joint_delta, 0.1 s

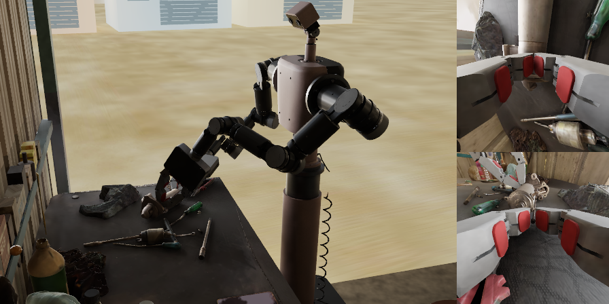R joints -103 70 -125 81 -35 22 -144, 500 -135 23, 63 74 -25, 76 -65 0, 11. L joints -130 -105 148 -70 -16 69 69, 579 16 55, 42 -40 -81, -59 56 -58, 11. Torso joints 90. Base. Camera 751 1659 856, -24 -91 -34, -97 25 0

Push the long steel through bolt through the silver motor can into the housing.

R508505495495500496500499 L497495501508497503499499 B500500500
